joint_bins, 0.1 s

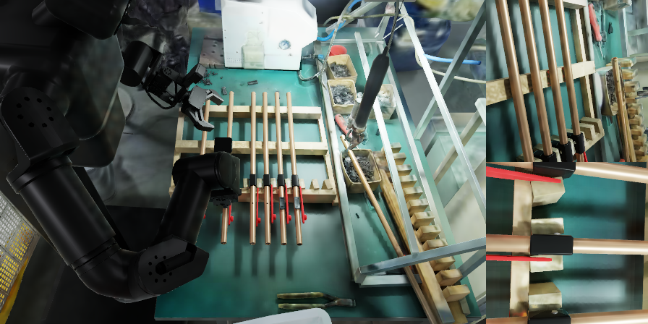R joints -48 -38 84 -120 -23 66 29, 296 -30 86, -2 34 -94, 100 5 0, 23. L joints 57 10 2 -143 4 28 -2, 262 222 146, 82 -12 -56, -16 -99 -1, 107. Camera 384 -610 1039, -4 60 -80, 100 6 0

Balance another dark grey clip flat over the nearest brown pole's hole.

128 128 128 128 128 128 128 59 128 128 128 128 128 128 128 255
